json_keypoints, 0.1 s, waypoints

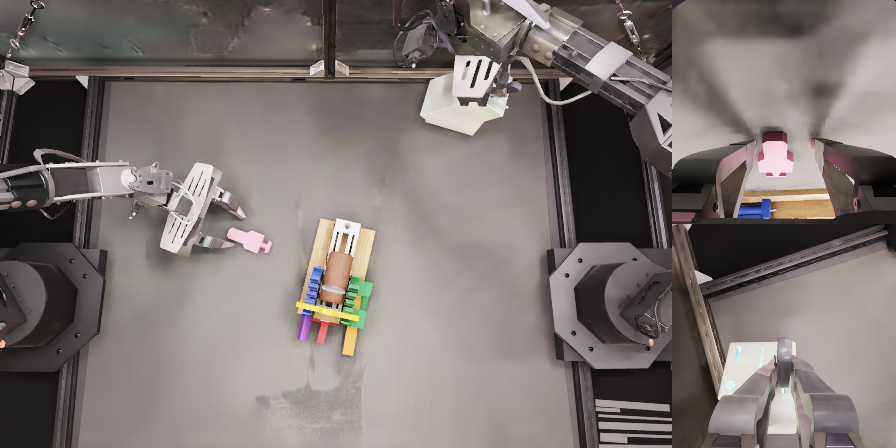R 320 -264 155, -13 -47 -87, -95 31 -3, 10. L 128 168 13, -16 -47 -87, 94 -34 1, 45. Camera -3 0 769, 18 -2 -98, 0 -100 2
{"right": {"points": [335.5, -207.3, 259.5, 333.9, -268.8, 155.4, 305.7, -259.5, 154.5]}, "left": {"points": [146.6, 224.3, 117.2, 158.0, 156.7, 13.5, 97.2, 178.4, 12.8]}}

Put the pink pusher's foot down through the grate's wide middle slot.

{"right": {"points": [337.1, -206.8, 259.4, 329.8, -267.4, 155.6, 310.9, -261.1, 155.1]}, "left": {"points": [142.3, 225.2, 116.7, 152.3, 157.4, 13.2, 92.9, 179.9, 12.2]}}
